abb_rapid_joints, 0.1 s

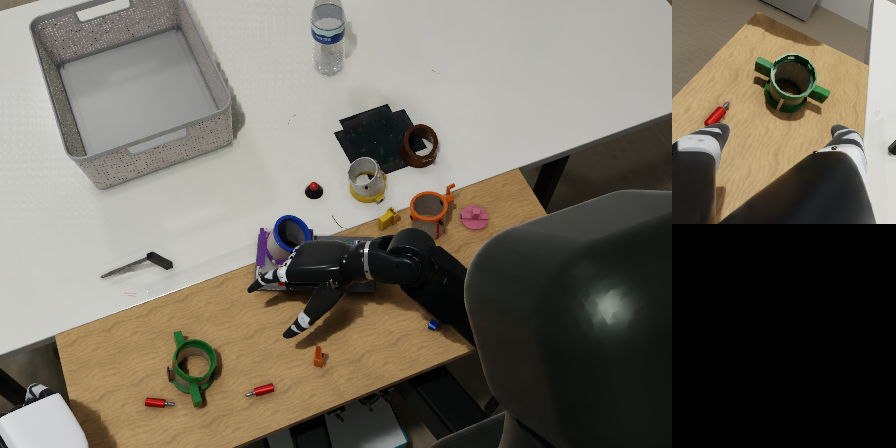R joints -38 1 21 -1 -41 7 56, 401 127 109, -12 84 -53, 91 31 29, 73, tips -18 25 218, -11 112 212, -21 60 145, -42 70 137, -64 81 133. L joints 8 37 9 -17 92 10 -10, 385 480 111, 68 24 -70, 71 5 71, 17, tips 24 99 183, 18 138 181, 26 99 132, 45 106 120, 66 117 112. Camera -4 184 1107, 44 -18 -88, -38 -93 0
T_ROB_R: MoveAbsJ [-37.5,1.2,20.9,-0.9,-41.2,6.9,56.5], vmax, fine, tool0;
T_ROB_R: g_MoveTo 73.4;
T_ROB_R: Set_thumb [-17.9,24.5,217.5];
T_ROB_R: Set_index [-11.2,111.8,212.2];
T_ROB_R: Set_middle [-21.0,59.8,145.1];
T_ROB_R: Set_ring [-41.8,69.9,136.5];
T_ROB_R: Set_little [-63.9,80.8,133.4];
T_ROB_L: MoveAbsJ [7.8,36.8,8.6,-16.7,92.2,10.5,-10.2], vmax, fine, tool0;
T_ROB_L: g_MoveTo 16.8;
T_ROB_L: Set_thumb [24.4,99.1,183.2];
T_ROB_L: Set_index [17.7,137.8,181.4];
T_ROB_L: Set_middle [26.1,98.6,132.1];
T_ROB_L: Set_ring [45.3,106.1,119.6];
T_ROB_L: Set_little [66.2,116.6,111.9];

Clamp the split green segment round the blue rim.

T_ROB_R: MoveAbsJ [-42.4,4.4,24.2,8.7,-39.1,5.0,53.1], vmax, fine, tool0;
T_ROB_R: g_MoveTo 81.0;
T_ROB_R: Set_thumb [-18.0,25.0,217.6];
T_ROB_R: Set_index [-11.3,111.5,212.2];
T_ROB_L: MoveAbsJ [8.1,33.2,14.2,-16.9,94.4,7.2,-12.7], vmax, fine, tool0;
T_ROB_L: g_MoveTo 25.0;
T_ROB_L: Set_thumb [24.5,99.7,183.0];
T_ROB_L: Set_index [17.7,137.3,181.2];
